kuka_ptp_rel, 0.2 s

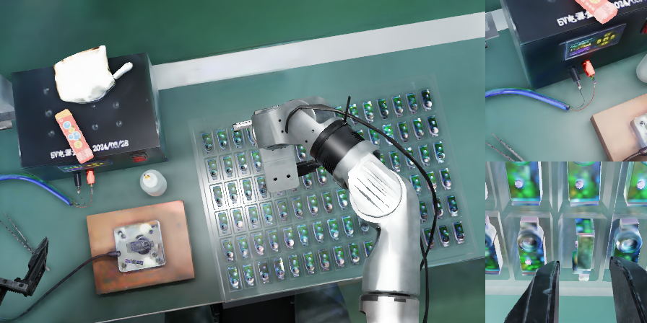R joints -89 -30 89 42 -31 -50 48, 345 -75 28, 17 1 -99, -5 100 0, 21. L joints 24 80 79 -23 -70 82 -41, 228 278 225, 73 -34 -59, -38 -92 5, 82. Camera 142 -1 1101, 15 -3 -99, -17 -99 0

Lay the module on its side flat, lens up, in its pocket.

R: PTP_REL {A1 0.25, A2 0.36, A3 0.14, A4 0.39, A5 -0.39, A6 0.11, A7 -0.46}
R: GRIP(19.6)
